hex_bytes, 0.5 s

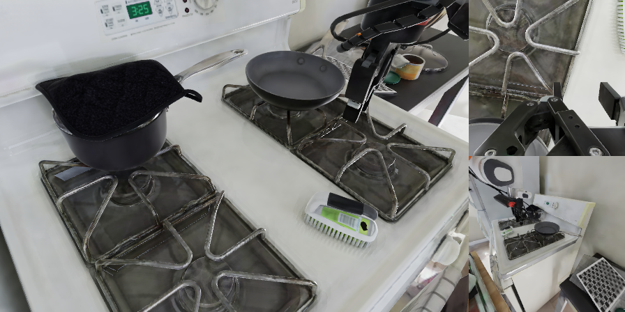R 197 285 407, -9 99 -8, -59 -12 -80, 44. Camera 420, 2 69 72, 100 -3 0

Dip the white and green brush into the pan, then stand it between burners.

904AE184E8E886C5F17E9
